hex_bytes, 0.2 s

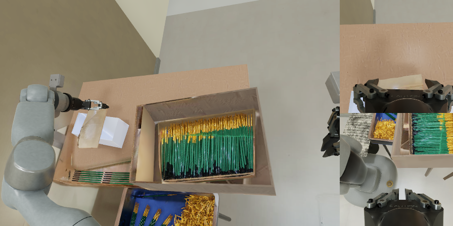R 105 624 176, -34 93 -12, -1 12 99, 14. L -640 775 511, 8 94 34, 98 -1 -19, 100. Camera 858, -34 83 45, 92 38 0

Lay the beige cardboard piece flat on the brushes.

800800800800800800DA97F17FC82780B7F682131A
